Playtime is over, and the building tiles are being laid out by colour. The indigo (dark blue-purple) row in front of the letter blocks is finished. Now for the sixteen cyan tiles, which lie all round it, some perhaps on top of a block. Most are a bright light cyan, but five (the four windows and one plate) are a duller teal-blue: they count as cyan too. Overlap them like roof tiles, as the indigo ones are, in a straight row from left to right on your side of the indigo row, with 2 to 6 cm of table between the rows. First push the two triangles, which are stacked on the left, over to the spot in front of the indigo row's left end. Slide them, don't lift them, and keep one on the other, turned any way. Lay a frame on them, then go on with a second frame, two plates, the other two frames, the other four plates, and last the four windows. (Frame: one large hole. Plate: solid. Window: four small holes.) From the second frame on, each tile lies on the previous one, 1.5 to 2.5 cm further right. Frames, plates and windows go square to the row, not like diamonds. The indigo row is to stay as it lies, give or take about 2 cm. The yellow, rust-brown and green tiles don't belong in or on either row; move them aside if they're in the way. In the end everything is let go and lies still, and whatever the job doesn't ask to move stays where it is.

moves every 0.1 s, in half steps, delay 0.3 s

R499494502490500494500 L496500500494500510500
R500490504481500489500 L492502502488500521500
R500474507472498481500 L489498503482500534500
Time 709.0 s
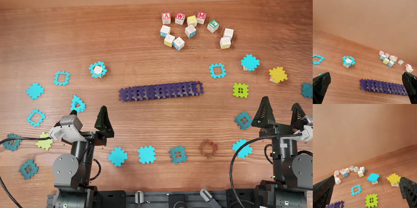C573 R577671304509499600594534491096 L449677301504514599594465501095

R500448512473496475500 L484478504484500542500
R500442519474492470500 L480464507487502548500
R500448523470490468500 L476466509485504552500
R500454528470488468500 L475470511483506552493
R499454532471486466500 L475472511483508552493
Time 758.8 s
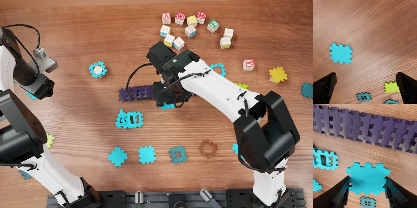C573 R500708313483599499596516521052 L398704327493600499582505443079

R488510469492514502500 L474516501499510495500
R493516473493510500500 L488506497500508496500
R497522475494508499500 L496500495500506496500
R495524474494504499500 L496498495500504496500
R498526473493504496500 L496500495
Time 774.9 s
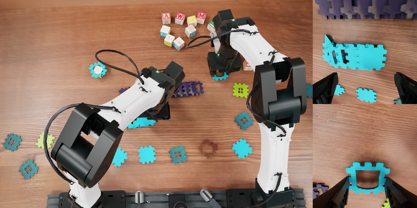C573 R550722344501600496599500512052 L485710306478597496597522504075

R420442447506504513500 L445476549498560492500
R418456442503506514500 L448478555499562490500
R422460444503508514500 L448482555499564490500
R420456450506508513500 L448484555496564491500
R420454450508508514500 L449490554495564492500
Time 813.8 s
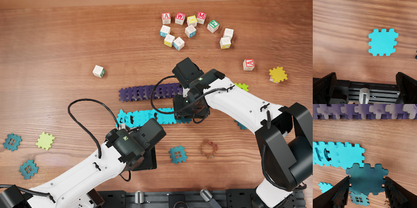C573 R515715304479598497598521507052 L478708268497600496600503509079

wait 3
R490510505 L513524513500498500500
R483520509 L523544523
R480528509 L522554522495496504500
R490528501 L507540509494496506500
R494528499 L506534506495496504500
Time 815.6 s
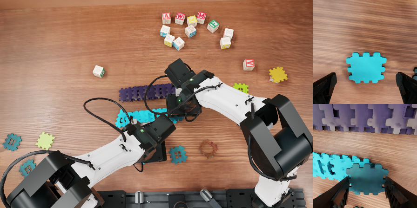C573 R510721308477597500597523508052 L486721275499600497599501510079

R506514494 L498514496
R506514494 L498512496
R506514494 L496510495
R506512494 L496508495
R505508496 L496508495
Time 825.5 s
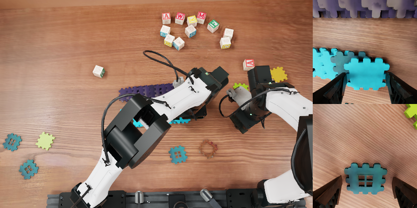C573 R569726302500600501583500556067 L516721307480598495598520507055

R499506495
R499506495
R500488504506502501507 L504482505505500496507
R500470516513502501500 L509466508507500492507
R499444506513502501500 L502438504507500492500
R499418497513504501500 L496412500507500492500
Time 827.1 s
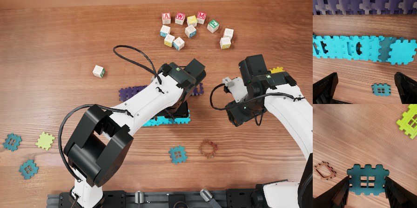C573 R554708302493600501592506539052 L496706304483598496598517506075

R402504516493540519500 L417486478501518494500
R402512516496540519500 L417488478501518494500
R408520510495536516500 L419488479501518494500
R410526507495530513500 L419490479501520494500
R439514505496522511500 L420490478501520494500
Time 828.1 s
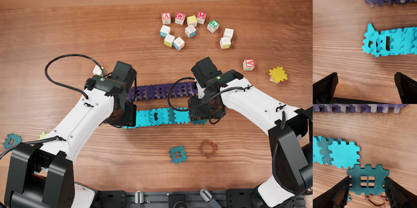C573 R527716303481598496598519508052 L459704298487599497599513496075

R484486507504502505500 L429496478501524491500
R491490504 L430496477502524492500
R495490504 L431498479502524492500
R497492505 L432498478502524492500
R497492505 L432498480502526492500
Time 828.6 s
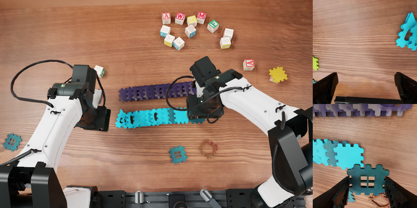C573 R526716304480598497598520507052 L442703296488599496599512491075

R498492503 L433498479503526490500
R499494502 L434496481503526490500
R499494502 L434496486503526490500
R499496502 L433496490505526491500
L429494497505526491500
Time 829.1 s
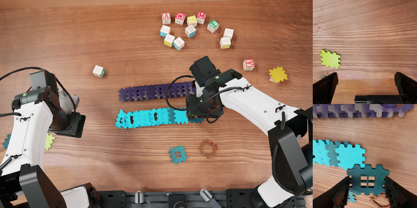C573 R525715304479598498598521506052 L425704291490599495598509485075

L425490504509524493500
L424488506509524493500
L425490504509524493500
L425490504509524493500
L425492501508522495500
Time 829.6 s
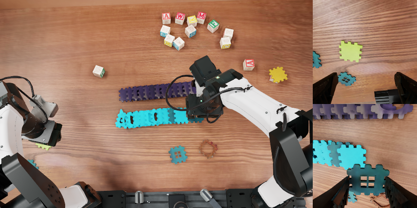C573 R525715305479598498597522506052 L408704286494600493597505478075

L425492501508522495500
L452492506508518495500
L458496508509516496500
L461498507509514496500
L455500505509510496500
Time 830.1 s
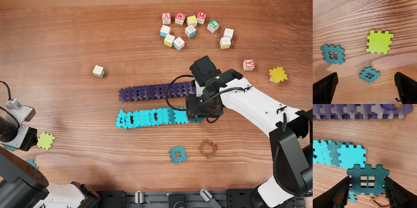C573 R525715305479598498597522506052 L391705284495600494596503471075

L472496509507508497500
L478498513508508498500
L478500513508508498500
L479502508508506498500
L480502509508504498500
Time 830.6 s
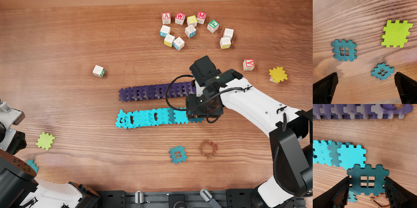C573 R525715305479598498597522506052 L382706283496600494594501467075

L481500512510504499500
L480498514510504499500
L482498515510504499500
L482500515510504499500
L488496516509504501500
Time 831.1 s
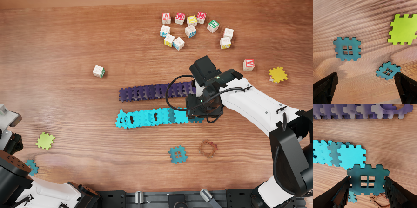C573 R525715305479598498597522506052 L379708282497600493594500466075

L492494516509504501500
L494492517509502501500
L495492516509502501500
L495490516509502501500
L497492517509502501500
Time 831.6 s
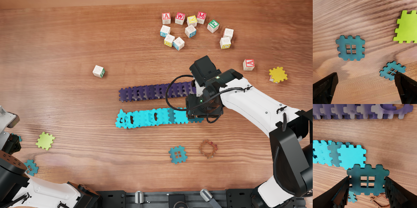C573 R525715305479598499597522506052 L377709281498600493594500465075

L498492515509502501500
L499494509507502500500
L500494507
L498494503
L497494501
L498496499
L498496499
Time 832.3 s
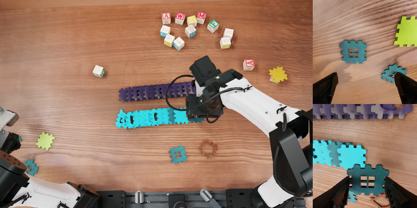C573 R525715305479598499597522506052 L377709283498600497593501464075

L498496499
L498496499
L498496499
hold
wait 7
R490512505 L490524505
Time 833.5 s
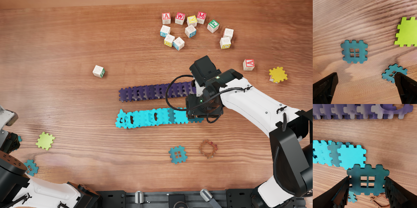C573 R525715305479598499597522506052 L377708283498600498593501464075

R482522510 L480544509
R480530509 L481558508
R490532501493500496500 L496556500493500491500
R496538495491502495500 L501552498492500490500
R496538500493502496500 L498548499495500492500
R496540500493502496500 L497550501494500494500
R498540496490502497500 L501548498495500492500
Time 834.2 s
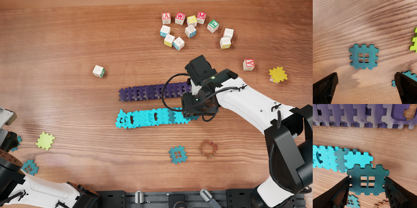C573 R521716307477597501597523509052 L372713286495600499593505465075

R499532495492502498500 L505540496493500491500
R501530494493502496500 L506540494493500491500
R501528494493502496500 L505540496495500492500
R502532492491502495500 L504542498494500494500
R505530491491502495500 L505540496495500492500
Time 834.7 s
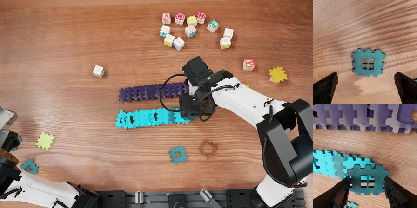C573 R520719308477597501597523508052 L371717286495600500594505465075

R505526491493502496500 L509540493493500491500
R504522493493502496500 L510534495493500491500
R505522491493502496500 L510530495495500492500
R506524490493502496500 L510528495494500494500
R506524490493502496500 L510528495494500494500
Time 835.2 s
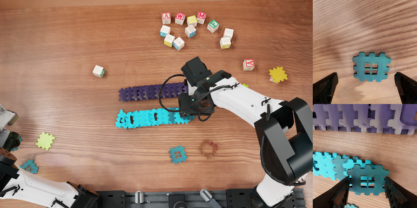C573 R519720309476597501597523508052 L370720287495600500594505465075

R506520490493500496500 L511528493493500491500
R505514491495500497500 L512528491493500491500
R504508493 L511522493494500494500
R503504495 L508510495
R503504495 L505506496
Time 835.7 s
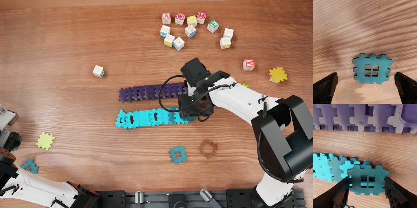C573 R520722308478597499597522507052 L370722287496600499594503465075

R503504495 L504504498
R503504495 L505504499
R502502497 L505504499
R502502497 L503502499
R502502497 L504502498
R502502497 L504502498
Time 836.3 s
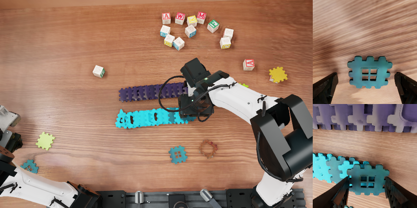C573 R520723308478598499597522507052 L370724286497600497594502465075

R502502497 L503502499
R502502497 L504502498
R502502497 L503502499
R502502497
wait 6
L501504498
L503506499
R500500500500500500519 L503506499501500498472
R500500500500500500519 L503506499501500498472
R500500500500500500510 L504504498501500498486
L504504500
L504504500
L504504500
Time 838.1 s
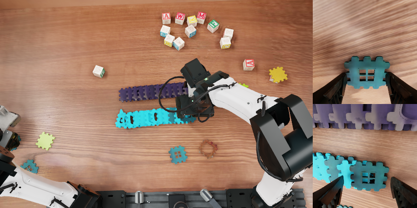C573 R520723307478598499597522507070 L370724286497600497594502465052

R497482505505500503507 L498488503503500502506
R495466513510500506507 L493470508507500509500
R500438507510500506500 L498444503507500509500
R507412500509500505500 L504416500505500508500
R523400497512498503500 L510396503507500509500
R530404504515496502500 L509390508511498513500
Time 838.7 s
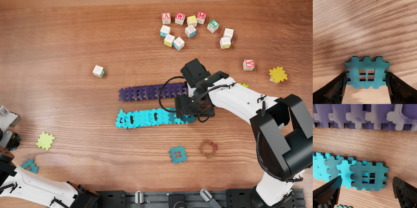C573 R520722307478598498597522507076 L371723286497600497594502465052

R546424504517492499500 L520402517511496516500
R563442503515492498500 L539414521510496515500
R576460497513490494500 L562442521507494511500
R584476488510488492500 L572464515505492508500
R584482485509486489500 L576476513505490508500
